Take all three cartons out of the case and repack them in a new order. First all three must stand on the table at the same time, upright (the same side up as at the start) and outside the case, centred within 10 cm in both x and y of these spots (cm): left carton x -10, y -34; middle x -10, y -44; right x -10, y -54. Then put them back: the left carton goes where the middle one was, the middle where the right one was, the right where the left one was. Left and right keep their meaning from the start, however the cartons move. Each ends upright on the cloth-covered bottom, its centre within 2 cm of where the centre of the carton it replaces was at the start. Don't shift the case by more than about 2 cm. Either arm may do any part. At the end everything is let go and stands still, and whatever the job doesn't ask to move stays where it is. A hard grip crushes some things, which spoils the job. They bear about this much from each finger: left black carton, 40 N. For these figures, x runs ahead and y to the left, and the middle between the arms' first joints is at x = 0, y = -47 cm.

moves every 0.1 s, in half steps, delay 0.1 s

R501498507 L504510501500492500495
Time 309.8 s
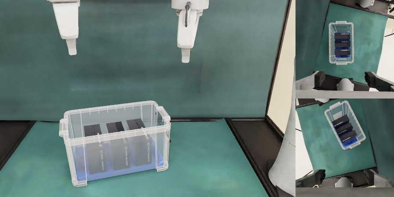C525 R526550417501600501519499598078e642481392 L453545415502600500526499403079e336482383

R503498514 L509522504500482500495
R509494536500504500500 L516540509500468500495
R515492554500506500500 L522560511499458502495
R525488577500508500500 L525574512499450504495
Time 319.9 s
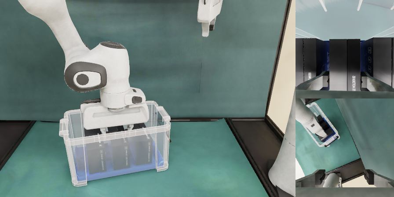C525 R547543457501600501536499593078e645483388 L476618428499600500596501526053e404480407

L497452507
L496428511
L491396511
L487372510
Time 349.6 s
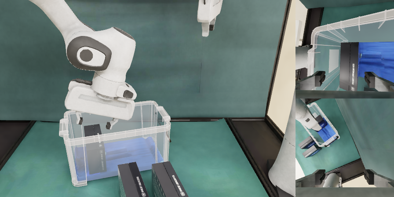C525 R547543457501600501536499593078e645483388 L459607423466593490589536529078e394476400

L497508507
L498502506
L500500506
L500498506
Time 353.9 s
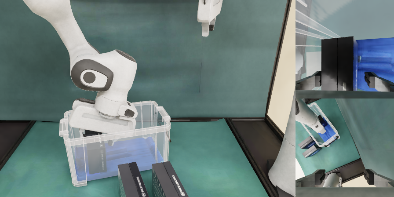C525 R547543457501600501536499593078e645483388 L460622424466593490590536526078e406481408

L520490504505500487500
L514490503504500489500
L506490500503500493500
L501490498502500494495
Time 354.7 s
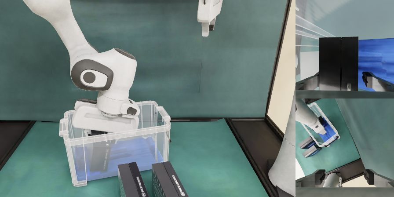C525 R547543457501600501536499593078e645483388 L463622425471595491591531526068e406481408

L495490496503500499495
L495492496501500498495
L493494495500500500495
L495498496500498500495
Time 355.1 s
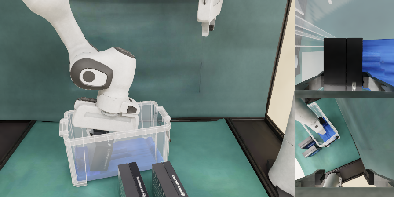C525 R547543457501600501536499593078e645483388 L463621425472596492592530526056e405481407

L497500497500498500495
L499502497500498500495
L501502498500498500495
L501502498500498500508
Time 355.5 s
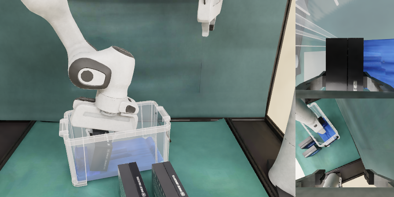C525 R547543457501600501536499593078e645483388 L462620425472596492592529527054e404480407

hold
hold
hold
L502490501
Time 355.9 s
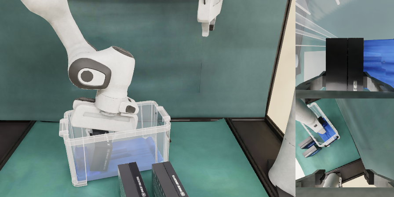C525 R547543457501600501536499593078e645483388 L462620425472596492592529527054e404480406

L501480503
L500456504
L497434507
L494404509
L494382509
L496364505
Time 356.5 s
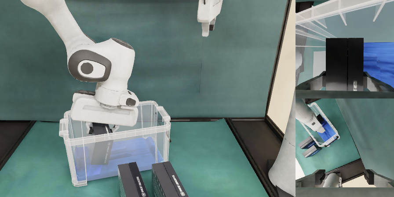C525 R547543457501600501536499593078e645483388 L463613425472596492591529529054e399478403

L497352503496504500500
L499344502497506497500
L502338501498506495500
L503346475499506491500
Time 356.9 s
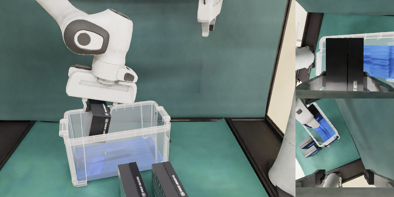C525 R547543457501600501536499593078e645483388 L462593426473596493591528529054e385474395

L505354450500504489500
L506400425500506489500
L506440410500506489500
L505474403501504492500
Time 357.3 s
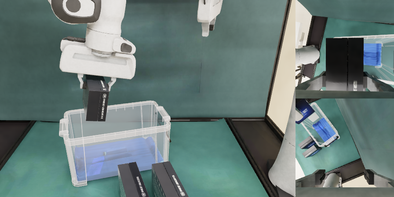C525 R547543457501600501536499593078e645483388 L464574419480598494594521528054e371473387

L498494424
L499500426501500496500
L503500423501498492500
L507498414502498490500
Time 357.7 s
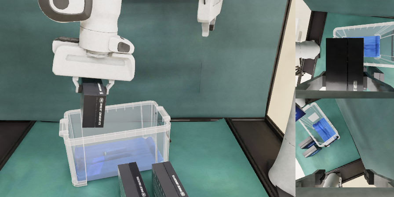C525 R547543457501600501536499593078e645483388 L464572406483598495595518527054e365474383

L504496431504500491500
L503496428504500491500
L503496423504500489500
L505498413504500489500
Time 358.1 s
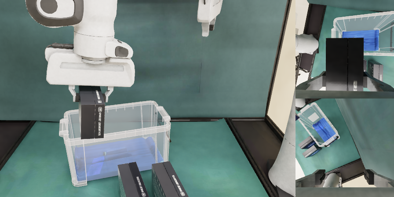C525 R547543457501600501536499593078e645483388 L466572394487599496595514528054e362474381

L502498430504500491500
L502516432504502491500
L504532437504500491500
L504548431502500490500
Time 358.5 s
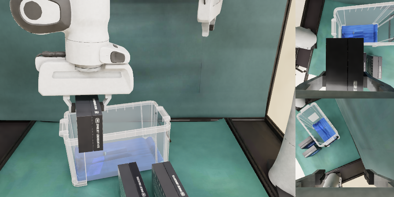C525 R547543457501600501536499593078e645483388 L466573383492600498596508527054e360475380

L504540448502500494500
L504558463
L507574477499500497500
L511594483
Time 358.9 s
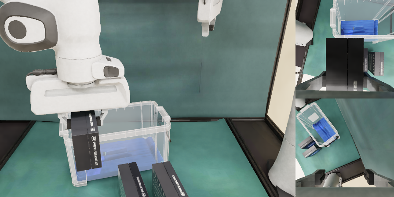C525 R547543457501600501536499593078e645483388 L466579376497600500596503528054e361475379

L510582487
L510586487
L513590490497502503500
L512598492
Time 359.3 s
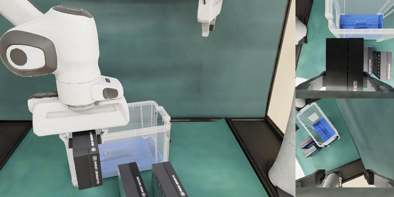C525 R547543457501600501536499593078e645483388 L466591374499600500596501528054e368474380

L512582496
L511586500501502503500
L514588502
L514590502
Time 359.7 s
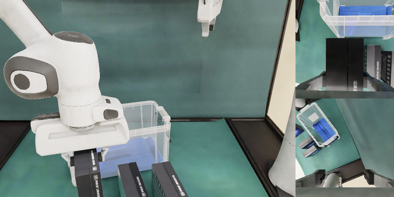C525 R547543457501600501536499593078e645483388 L465603374499600500596501528054e380474383

L512576498
L512568496
L515558495497502501500
L517550496
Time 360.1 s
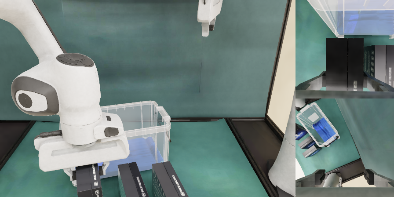C525 R547543457501600501536499593078e645483388 L465612374499600501596501528054e391475387

L516544498
L517538500
L517530500
L519526497
